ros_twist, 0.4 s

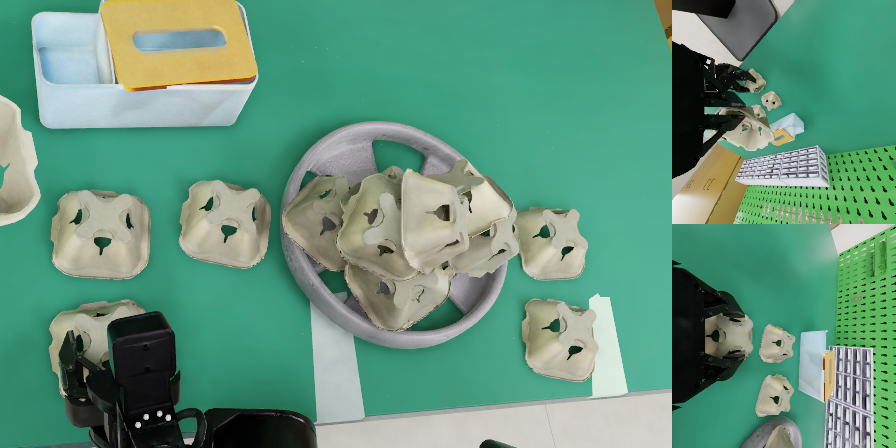R 399 116 45, 81 12 -57, 16 -99 2, 61. L 398 271 325, 50 -40 -77, 67 -39 64, 12. Camera 149 203 887, 39 -35 -85, -13 -93 33

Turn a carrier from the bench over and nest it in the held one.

right_twist: {linear: {x: 0.007, y: -0.028, z: 0.214}, angular: {x: 0.65, y: 0.12, z: 0.03}}
right_gripper: {position: 0.047}
left_twist: {linear: {x: 0.000, y: 0.000, z: 0.000}, angular: {x: 0.00, y: 0.00, z: 0.00}}
left_gripper: {position: 0.000}
